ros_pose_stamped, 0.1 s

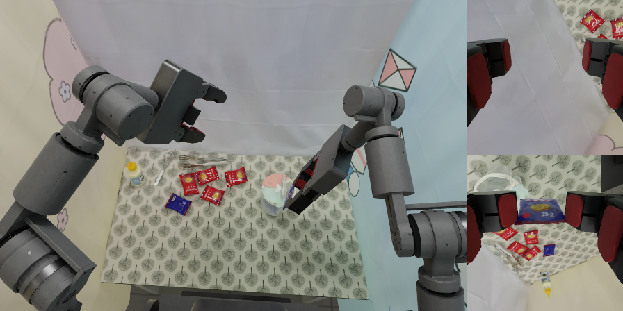R 434 -171 311, -9 29 -95, -92 34 20, 47. L 574 115 535, 50 -29 -82, -65 50 -57, 106. Camera 37 11 1261, 49 3 -87, 6 -100 0
right_pose: {position: {x: 0.4338, y: -0.1709, z: 0.3114}, orientation: {x: -0.554, y: 0.818, z: 0.148, w: 0.043}}
right_gripper: {position: 0.0474}
left_pose: {position: {x: 0.5736, y: 0.1155, z: 0.5348}, orientation: {x: -0.434, y: 0.849, z: -0.253, w: 0.166}}
left_gripper: {position: 0.1060}

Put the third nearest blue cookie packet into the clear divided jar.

right_pose: {position: {x: 0.4403, y: -0.1758, z: 0.3096}, orientation: {x: -0.571, y: 0.809, z: 0.127, w: 0.051}}
right_gripper: {position: 0.0373}
left_pose: {position: {x: 0.5719, y: 0.1115, z: 0.5361}, orientation: {x: -0.433, y: 0.849, z: -0.255, w: 0.164}}
